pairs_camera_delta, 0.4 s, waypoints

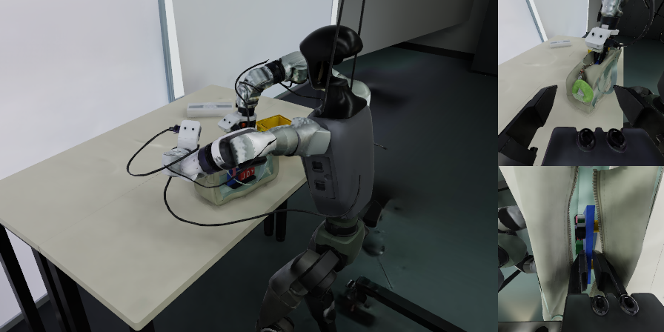R -19 -55 1332, -11 89 44, -69 -39 61, 8. L -123 -39 1148, 24 -17 96, 97 13 -21, 83. Camera 760, 0 -86 -52

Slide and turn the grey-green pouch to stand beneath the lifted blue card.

R: position x=+0 y=+0 z=+0 rotation rx=-0.4 ry=-0.3 rz=-0.6 grip=+13 | L: position x=+0 y=+0 z=+0 rotation rx=+0.4 ry=-0.3 rz=-0.4 grip=+1
